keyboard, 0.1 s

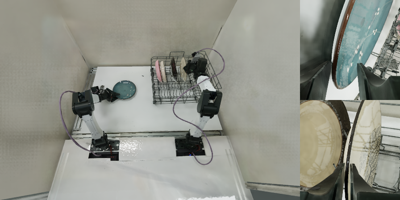R 302 739 755, -31 33 89, 95 15 28, 6. L -271 928 592, 62 50 61, 33 -87 38, 36. Camera 952, 1 86 51, 100 -2 0

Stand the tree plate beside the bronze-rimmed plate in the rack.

R> x6 L> a1
